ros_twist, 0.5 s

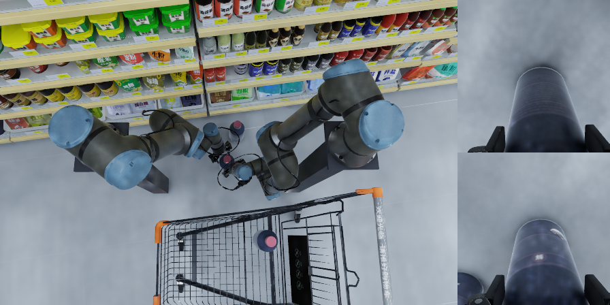R 93 -28 -1389, 26 20 -95, -62 79 0, 79. L 147 17 -1387, -26 -20 -94, 61 -79 0, 79. Camera -261 6 474, 23 -1 -97, -1 -100 1

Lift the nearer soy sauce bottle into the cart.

right_twist: {linear: {x: 0.006, y: 0.005, z: 0.003}, angular: {x: 0.00, y: 0.00, z: 0.00}}
right_gripper: {position: 0.079}
left_twist: {linear: {x: -0.004, y: -0.003, z: 0.002}, angular: {x: 0.00, y: 0.00, z: 0.00}}
left_gripper: {position: 0.078}
